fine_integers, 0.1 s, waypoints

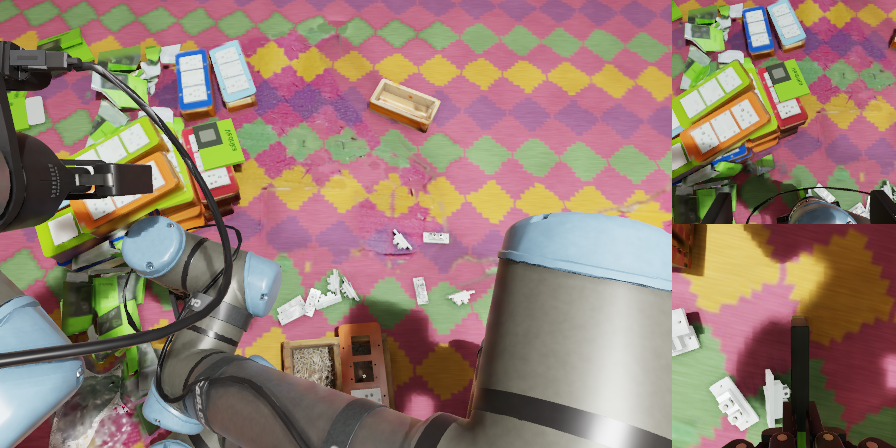R 294 229 90, 0 0 -100, -25 97 0, 9. L 329 255 491, 50 2 -87, 2 -100 -2, 87. Camera 117 1 874, 39 1 -92, 1 -100 0
29367,22917,9032,3994,-31149,-21,910,32875,25473,49097,-30156,-229,-8017,8734

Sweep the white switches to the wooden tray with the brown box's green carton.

30937,16645,9120,3777,-31179,-45,0,32871,25502,49075,-30157,-225,-8016,8737
